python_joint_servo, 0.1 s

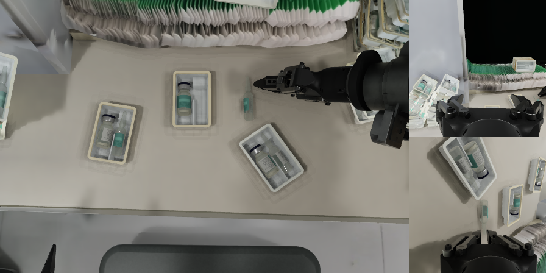R joints 1 45 -75 70 -50 27 6, 540 -85 26, 25 67 -70, 0 72 69, 14. L joints 126 -75 -37 -136 -9 -2 1, 289 208 222, 94 -16 -30, -16 -99 0, 89. Camera 288 -3 714, 23 1 -97, 1 -100 -1
right.servo_j([0.017, 0.786, -1.301, 1.225, -0.872, 0.478, 0.100])
right.gripper.move(0.014)
left.servo_j([2.202, -1.309, -0.639, -2.373, -0.152, -0.027, 0.019])
left.gripper.move(0.089)

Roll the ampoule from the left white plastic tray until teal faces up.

right.servo_j([0.086, 0.783, -1.304, 1.348, -0.830, 0.440, -0.145])
right.gripper.move(0.013)
